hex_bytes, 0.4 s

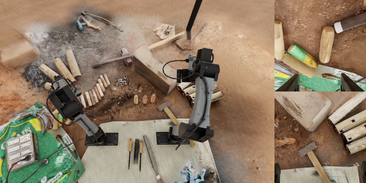R 272 662 430, 1 89 45, 100 0 -2, 98. L -477 925 374, -25 94 -22, 88 13 -45, 49. Camera 1064, 0 89 46, 100 0 0

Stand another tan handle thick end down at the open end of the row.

800800800800800800000712846A2E73983C82883A
